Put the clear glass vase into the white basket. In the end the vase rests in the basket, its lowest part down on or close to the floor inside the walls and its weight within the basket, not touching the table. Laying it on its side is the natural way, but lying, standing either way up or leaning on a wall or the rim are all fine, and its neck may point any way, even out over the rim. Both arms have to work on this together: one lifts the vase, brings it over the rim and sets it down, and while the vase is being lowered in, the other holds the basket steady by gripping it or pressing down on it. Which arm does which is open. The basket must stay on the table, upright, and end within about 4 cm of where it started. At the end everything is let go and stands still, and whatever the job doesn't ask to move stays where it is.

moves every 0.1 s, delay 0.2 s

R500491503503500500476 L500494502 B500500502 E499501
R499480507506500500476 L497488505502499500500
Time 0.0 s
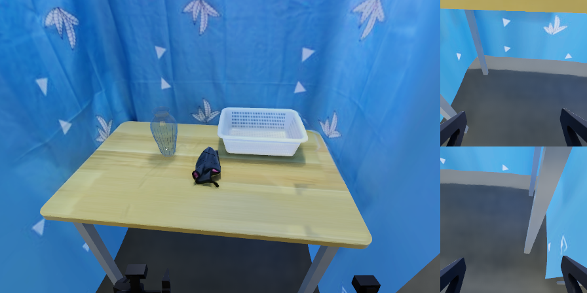C536 R573658305497560580600503501090e570641155 L449662323499538592600501501089e455646165 E500536

R500466516511500500487 L498478509504499501500
R500454523515500499500 L498471512506499501500
R500447532517501499500 L498463516507499501500
R500446536517501499500 L497459518507499501500
R501448542517501499500e507519541 L497456521508499501500
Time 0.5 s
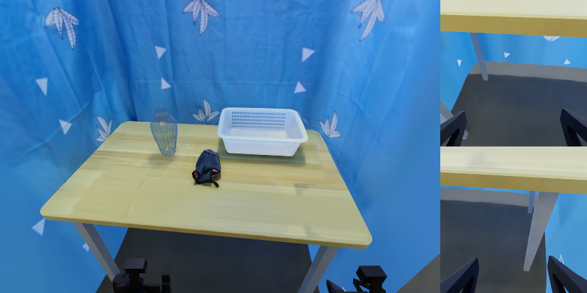C536 R574645312498546589600502501065e571644160 L450653326499534594600501501089e455648168 E500536

R501451545517500500500e508519546 L497454522509499501500
R500456548515500500500 L497456523508499501500e494510528
R501460550514500499500 L496457524508499501500
R502462553513501499500 L496457526508499501500
R501464555511501500500 L497458527508499500500
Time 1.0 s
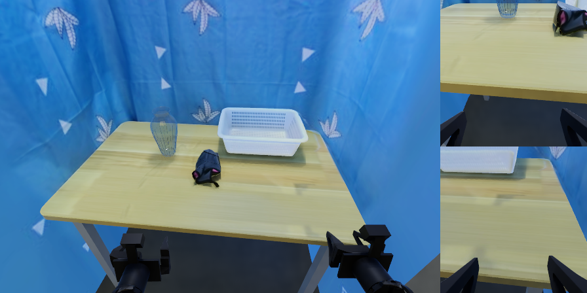C536 R575624334501523597600500499065e572652181 L450634336499523597600502501089e454652179 E500536

R502467556509501500500 L498459528508498500500
R502467559509501500500e502506568 L497460529507498500500
R502469563508501500500e502502571 L498462530507499500500
R502471565506501500500e501499572 L497463532507499500500
R503473567504501500500e501495574 L497465533505499500500
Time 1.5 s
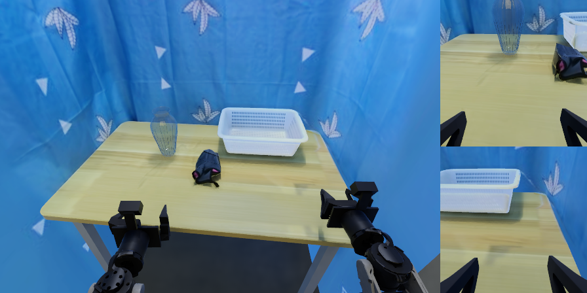C536 R577612358503510599600500497065e572656208 L450616348498512599600502502089e453655196 E500536

R503474569503501500500e500491575 L497466534505499500500
R504476572e500486576 L497466536505498500500
R504478573500501499500e500482576 L497469537504498499500
R504480575498501500500e499477576 L498471539503499499500
R503481576497501500500e499473577 L496472539503499499500
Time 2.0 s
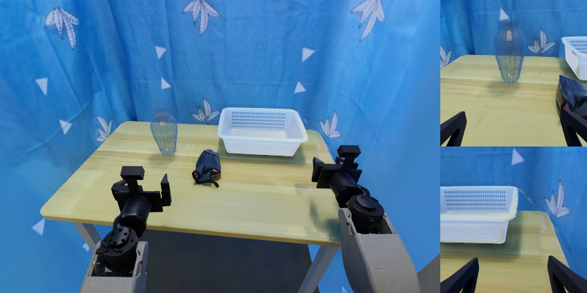C536 R580606385505508600600501495065e572653235 L450603364497506600600502503089e453656217 E500536

R504482578495501500500e499468577 L497475541
R504484579493502500500e498463577 L497477541
R504486581491502500500e498457578 L498480542500498499500
R504487583489502500500e498450579 L497481543499498499500
R504489585486501501500e498442581 L496484544498499499500
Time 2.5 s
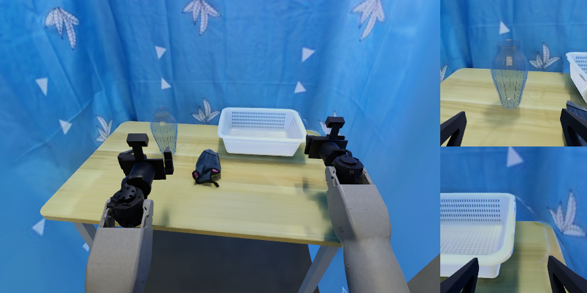C536 R582603411507516598600500493065e573643261 L449594383496505600600501504089e454653239 E500536

R505490587484501501500e497432583 L496486544498499499500
R504491588480501501500e497421585 L497490543497499499500
R503492589477501502500e496407588 L498492542496499499500
R502492580477501502500e496406581 L498493533497499499500
R501492572477501502500e496405574 L498494525498499499500
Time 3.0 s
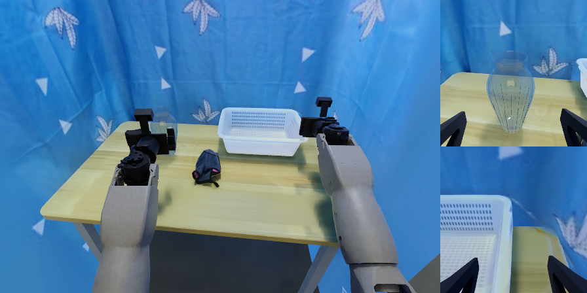C536 R585604435508532594600500491065e572627283 L447591403495512599600501505089e454646257 E500536

R500491556482501501500e497421559 L499496513
R500489541486501501500e497437544 L500498506e498497505
R499489527491500501500e498455530 L501498501
R498488515496500500500e498473517 L500498501
R497491506 L497498501
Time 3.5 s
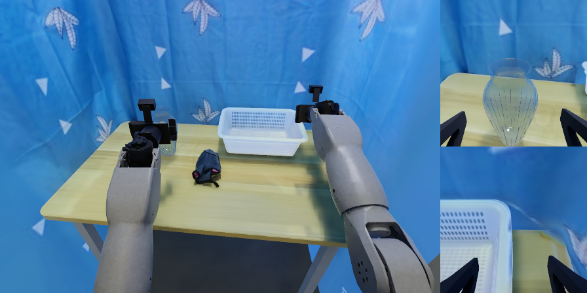C536 R587604452509550586599500490065e572609299 L448590409496514599600500504089e454642265 E500536

R495499501 L497498501
R495504499 L498498501
R495502499
R496500500
R497499500
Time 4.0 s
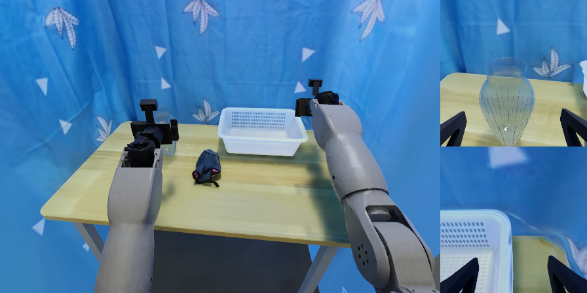C536 R586602453509550586599500490065e572603302 L448590409495514599600500505089e454642265 E500536

R499498500
hold
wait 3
R499503504498499501500 L497501509
R497507509495499501500 L494502519
R497514511493499500500 L492503532501499500500
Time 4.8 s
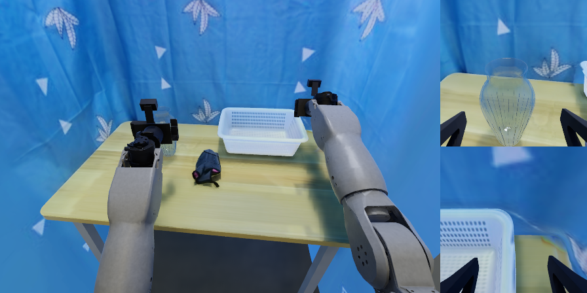C536 R585602453508551586600500490065e571602303 L448590410495515599600500505089e454641267 E500536

R496512511493499500500 L491501539
R496512508493499501500 L494502537
R497513505494499501500 L495500531
R498511503495499501500 L497500524
R499510502496500501500 L498501520
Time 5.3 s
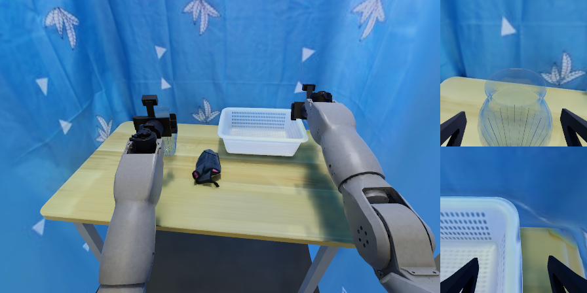C536 R584610457506561579600500492065e571594307 L444593426493514599600499507089e454635275 E500536

R500508501496500500500 L499501515
R499506501497500500500 L500501512
R499505501497500500500 L500499509
R500504500 L500499508
R500501500499499501460 L500499505500500500460
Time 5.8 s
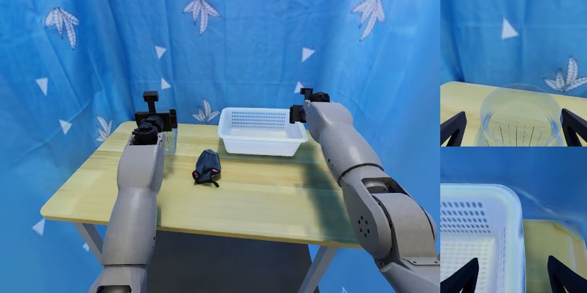C536 R584615458506565575600500492065e571590309 L443593434493514599600499508089e453631281 E500536

R500501500499499501460 L500499502500500500460
R501500500500500500460 L501499500500500500460
R502499500500501500469 L501500500500500501460
R501500500500500500482 L501492500500501501460
R501499500500500500482 L501484500500501500460
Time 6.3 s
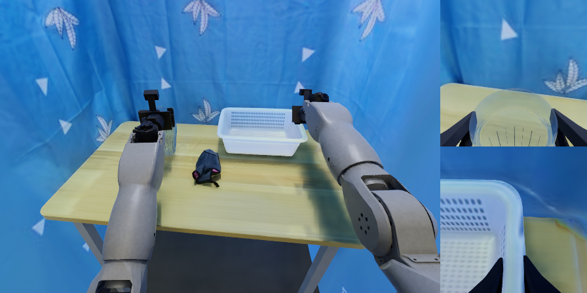C536 R583616458505566575600500493019e570588309 L443593435493514599600499507070e453629282 E500536

R502500500500500500482 L502467500
L505452501502502500490
R500500500 L512437502504502500490
R500501500 L517427503506502500490
R500502500 L518436503506502500490
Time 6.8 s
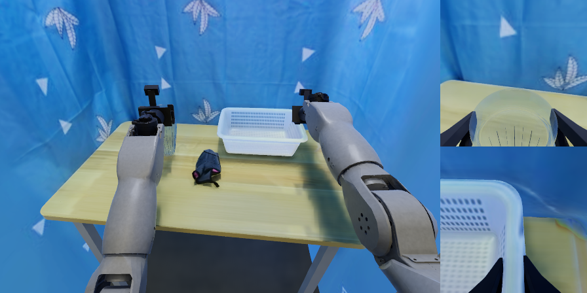C536 R583616458505566575600500493019e570588309 L444586435494520598600500506070e454626286 E500536

R500502500 L517450503505502500490
L511472501503501500490
L505484500
L502489499
L501489499
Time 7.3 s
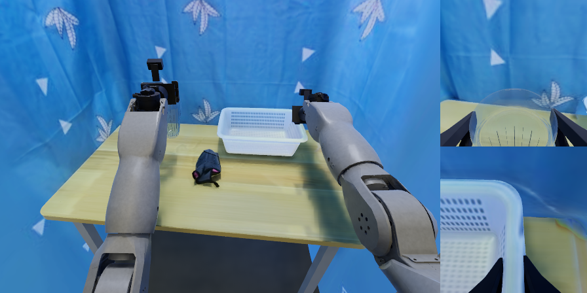C536 R583616458505566575600500493019e570588309 L450571437497517598600500503070e455620291 E500536

L501488499
L501488499
L501490499
L501493500
L500497500
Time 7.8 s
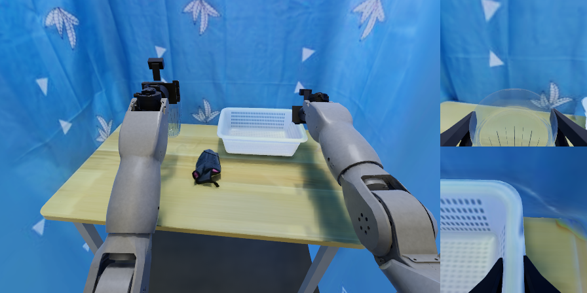C536 R583616458505566575600500493019e570588309 L451569436497516599600500503070e455620292 E500536

hold
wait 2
L510497502500501500490
L521494504500503500490
L538488508500505499490
L551485511500506500490
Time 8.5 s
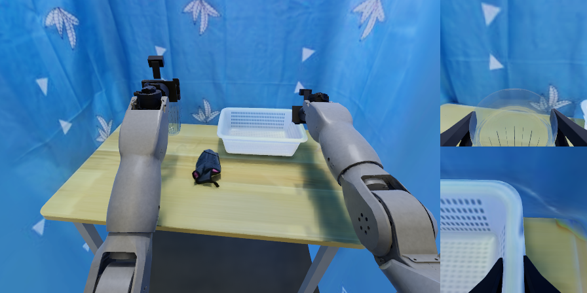C536 R583616458505566575600500493019e570588309 L452567437497515599600500503070e457619293 E500536

L560485512500507500490
L561487512500507500490
L558491513500507499490e515483511
L557493513499507500490e513482511
L557496513499507500490
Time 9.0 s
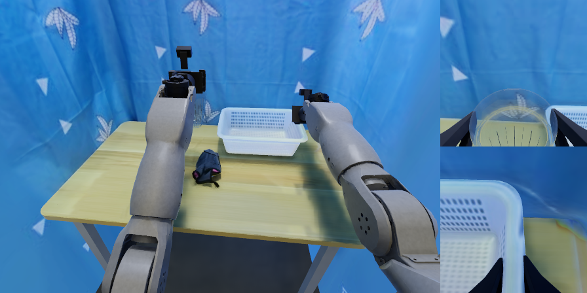C536 R583616458505566575600500493019e570588309 L480562442508515599600499492070e466612297 E500536

L553496513500506500490
L556498513500506500490
L559500512500507500490e515480510
L560507511500507500490e512481508
L555513511500507500490
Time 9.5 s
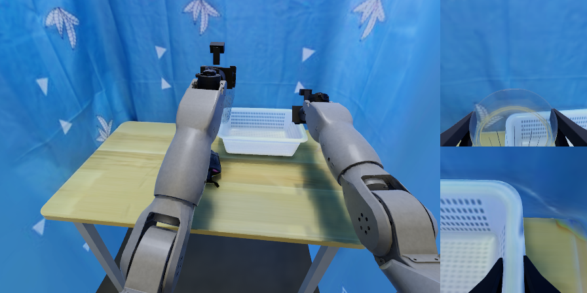C536 R583616458505566575600500493019e570588309 L507562448518515597598500481070e475605301 E500536

L542528511499505500490
L536540510499505500490
L525549506499504500490e501504497
L516553503e496509496
L505545501
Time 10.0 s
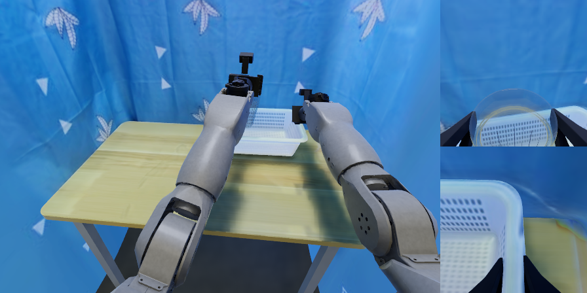C536 R583616458505566575600500493019e570588309 L529574452528514595596499472070e480601302 E500536

L494538503
L492527503
L495520501
L498514500e490502501
L498513500e488501502
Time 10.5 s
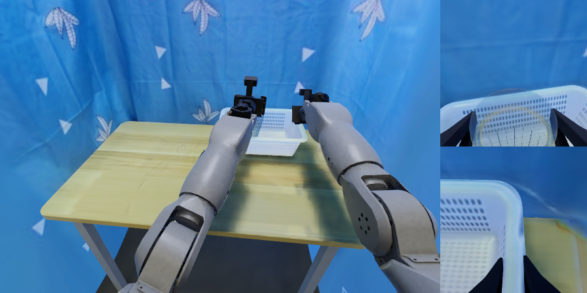C536 R583616458505566575600500493019e570588309 L531590452529515594596499471070e479604301 E500536

L498508501
L493509502
L496509501
L496509501
L496509501
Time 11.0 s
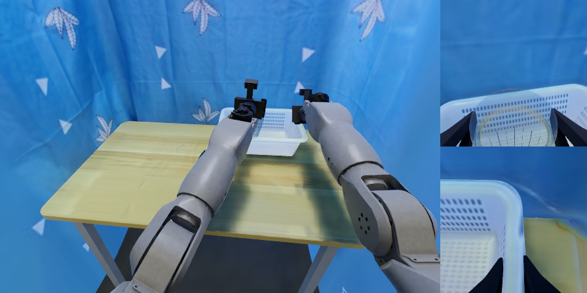C536 R583616458505566575600500493019e570588309 L532591452529513595596500471070e477605301 E500536

L496509501
L497508501
L497506501
L498506500
L498505500
L499505500
L499503500
L499502500
L499502500
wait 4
R500499500500500500536 L500501500499500501522
R500499500500500500536 L500501500499500501522
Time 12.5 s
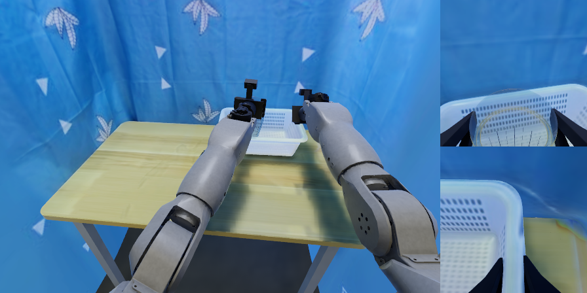C536 R583616458505566575600500493019e570589309 L532591452530513595595499470070e476605301 E500536

R500495500502500500531 L498500493500500500520
R500491500504500500510 L498495486
R500484499508500499500 L496494474e479523488
R501481498511501499500 L493493467e475527484
R502481497512501499500 L487487459
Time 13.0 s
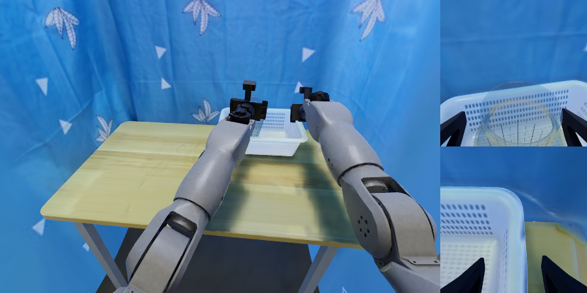C536 R582611458505561579600500494053e570592308 L529591448529514595596498471089e473610298 E500536

R503481496511500500500 L486485454
R502485497509500500500 L491485461
R503487498507500500500 L495486471
R503494499503500500500 L499491486
R503498499 L501492494
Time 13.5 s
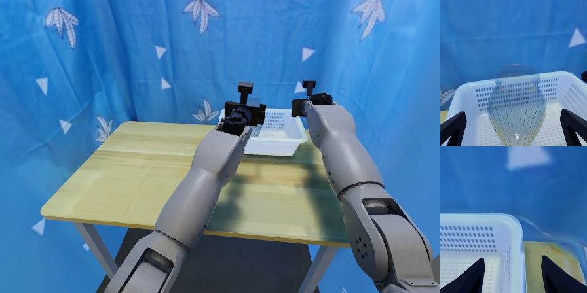C536 R582602457506547588600500493053e571600304 L524587430529515595596500471089e464622290 E500536

R503500500 L503495498
R503500500 L503495499
R502500500 L502496499
R502499500 L502495499
R502500500 L502496499
L502497499
L501498499
L501498500
hold
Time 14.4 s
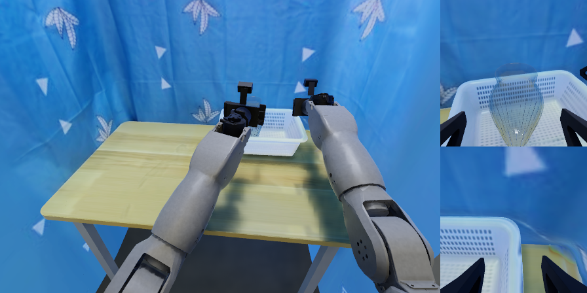C536 R583601457506546589600500493053e571601304 L524585428529514595596500470089e463623289 E500536

hold
hold
hold
hold
hold
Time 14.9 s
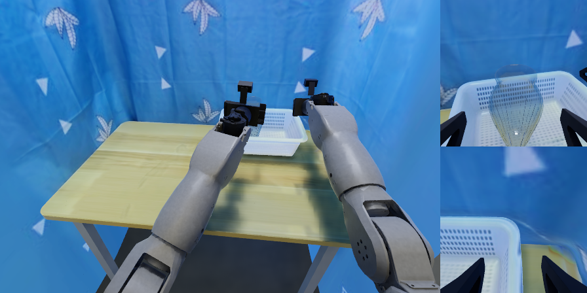C536 R583601457506546589600500493053e571601304 L524585428529514595596500470089e463623289 E500536

hold
hold
hold
hold
hold
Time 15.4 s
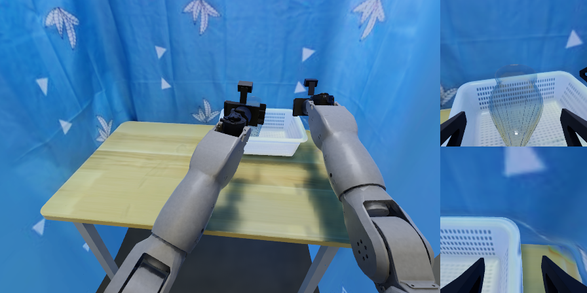C536 R583601457506546589600500493053e571601304 L524585428529514595596500470089e463623289 E500536

hold
hold
hold
hold
hold
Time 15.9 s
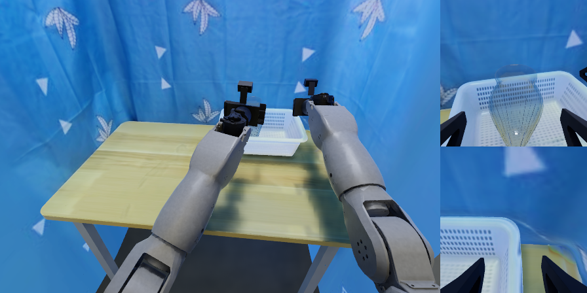C536 R583601457506546589600500493053e571601304 L524585428529514595596500470089e463623289 E500536

done
